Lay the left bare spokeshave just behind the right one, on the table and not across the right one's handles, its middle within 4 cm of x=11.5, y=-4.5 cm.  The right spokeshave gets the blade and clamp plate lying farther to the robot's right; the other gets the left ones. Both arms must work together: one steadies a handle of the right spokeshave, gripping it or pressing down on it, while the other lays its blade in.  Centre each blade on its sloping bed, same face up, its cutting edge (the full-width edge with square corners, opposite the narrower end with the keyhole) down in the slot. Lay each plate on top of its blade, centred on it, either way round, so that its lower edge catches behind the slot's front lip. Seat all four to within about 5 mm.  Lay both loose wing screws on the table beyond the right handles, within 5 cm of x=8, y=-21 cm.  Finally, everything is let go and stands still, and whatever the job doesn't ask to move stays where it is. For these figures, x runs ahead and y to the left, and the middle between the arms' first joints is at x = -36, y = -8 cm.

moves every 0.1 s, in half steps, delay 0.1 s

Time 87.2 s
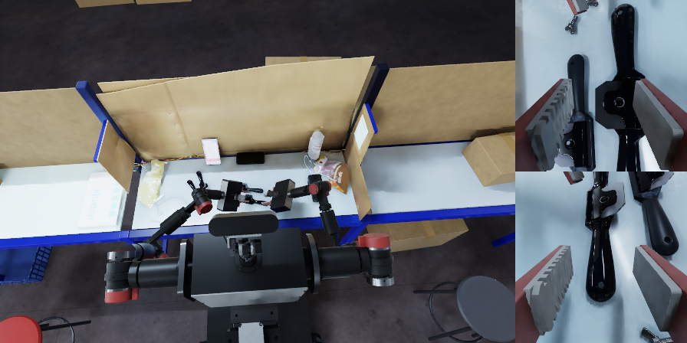C559 R500815399431571517523499597038e579789327 L479813403565571528479552417038e382781333

R576494505 L420490497
R568496506 L421494499
R550498505 L440498497
R534498503 L460498497
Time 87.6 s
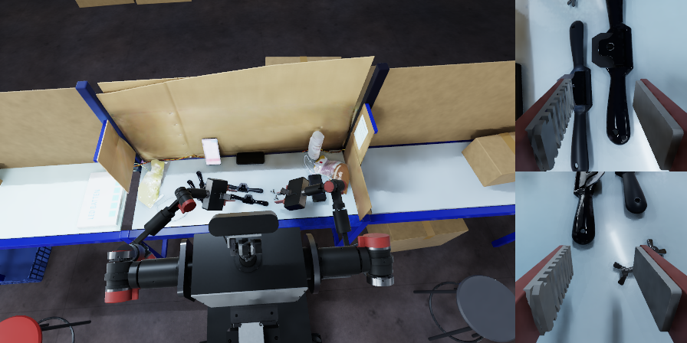C559 R516814400431571517524499597038e587789327 L462811403564571528479552417038e370780331

R516500502 L482498499
L496498502
hold
hold
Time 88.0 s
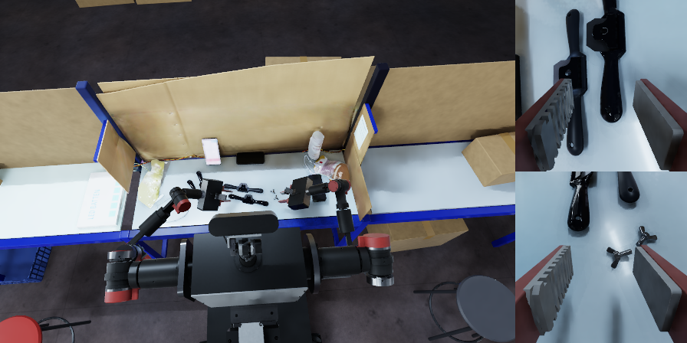C559 R519814401432571517524499597038e589789327 L458811402564571528479551417038e366779330

hold
hold
hold
hold
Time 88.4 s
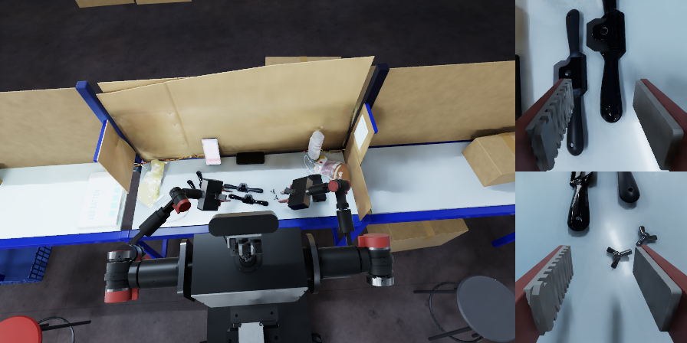C559 R519814401432571517524499597038e589789327 L458811402564571528479551417038e366779330

hold
hold
hold
hold
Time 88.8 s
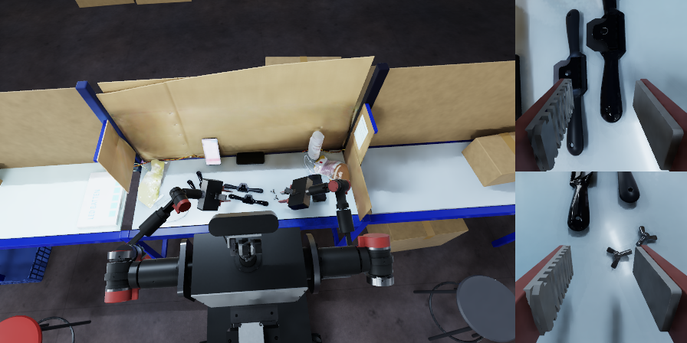C559 R519814401432571517524499597038e589789327 L458811402564571528479551417038e366779330

hold
hold
hold
hold
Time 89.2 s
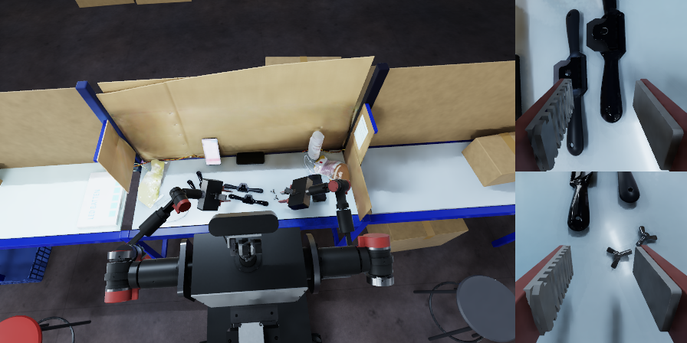C559 R519814401432571517524499597038e589789327 L458811402564571528479551417038e366779330

done
